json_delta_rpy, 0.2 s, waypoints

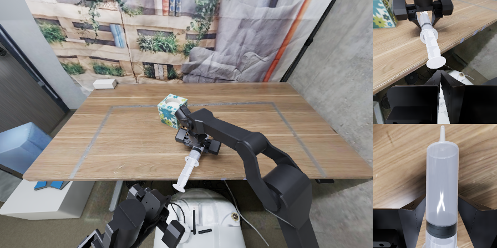R 442 -27 25, 27 -13 -95, -42 -91 0, 43. L 212 86 76, 66 -48 -58, -60 -80 -1, 0. Camera 95 23 554, 68 1 -73, 0 -100 -1

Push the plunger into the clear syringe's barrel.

{"right": {"position": {"x": -0.3, "y": -0.2, "z": -2.5}, "rotation": {"roll": 0.1, "pitch": 0.4, "yaw": 0.2}, "grip": 0.00}, "left": {"position": {"x": 4.0, "y": -1.5, "z": -7.0}, "rotation": {"roll": -0.3, "pitch": 0.0, "yaw": -0.1}}}
